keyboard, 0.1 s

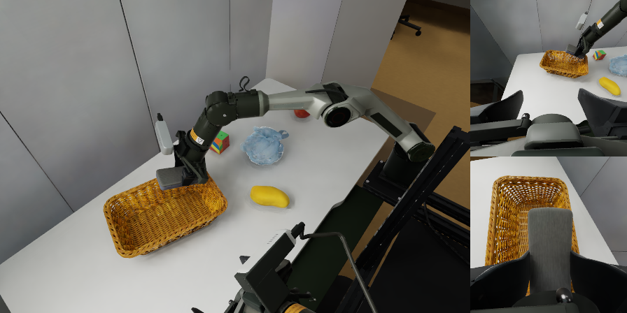R -140 586 483, -48 87 -13, -43 -11 89, 51. L -17 468 163, -66 54 53, 65 6 75, 100. Camera 738, 0 73 68, 100 -1 0

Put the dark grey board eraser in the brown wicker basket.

R> a1 f1 s1 x41
